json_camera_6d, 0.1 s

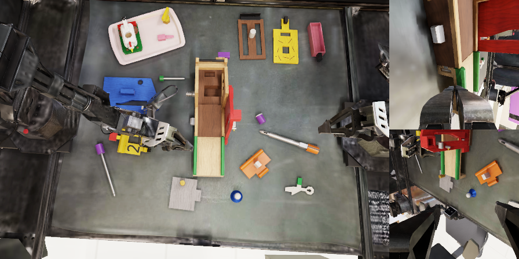R 285 1 636, -68 13 72, 73 13 67, 62. L -17 49 838, 85 29 44, 49 -11 -87, 0. Camera 863, 0 -25 -97
{"right": {"position": [0.285, 0.001, 0.636], "rotation": [0.005, -0.982, 0.186, 0.732, 0.131, 0.669], "gripper": 0.062}, "left": {"position": [-0.017, 0.049, 0.838], "rotation": [0.208, -0.950, 0.234, 0.489, -0.106, -0.866], "gripper": 0.000}}

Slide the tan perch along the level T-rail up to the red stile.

{"right": {"position": [0.276, -0.008, 0.640], "rotation": [0.025, -0.989, 0.148, 0.736, 0.118, 0.666], "gripper": 0.037}, "left": {"position": [-0.019, 0.047, 0.833], "rotation": [0.207, -0.950, 0.233, 0.481, -0.109, -0.870], "gripper": 0.000}}
